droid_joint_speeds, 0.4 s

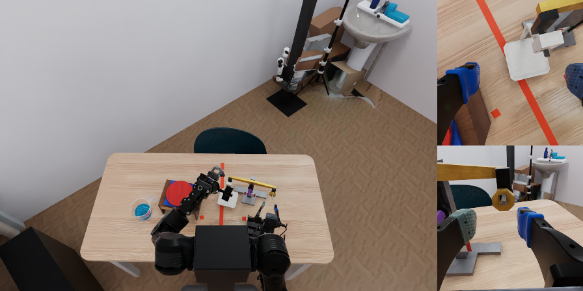R joints -18 12 -1 81 17 -14 45, 269 -209 163, 97 -24 4, -24 -97 0, 43. L joints -36 -17 40 98 -31 15 73, 344 11 207, 49 -29 -83, -48 -88 2, 87. Camera -180 -2 1279, 57 1 -82, 1 -100 -1

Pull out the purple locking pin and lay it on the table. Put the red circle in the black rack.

[-0.05, 0.05, -0.18, 0.45, -0.04, -0.30, -0.80, 0.53, -0.18, -0.19, -0.14, -0.37, -0.27, -0.11, 0.14, 0.00]
